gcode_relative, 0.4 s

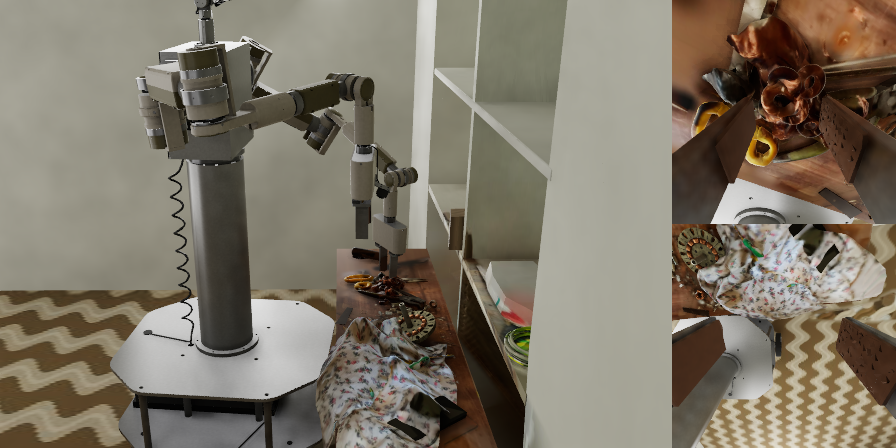R 433 -373 426, 1 2 -100, -1 -100 -2, 84. L 481 202 67, -1 1 -100, 55 -84 -1, 49. Camera 512 -1775 941, -9 93 -34, 100 10 0

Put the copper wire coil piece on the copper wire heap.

T2 G91 G1 X-19.5 Y-86.5 Z11.7 A0.0 B0.1 C31.1 S47.7
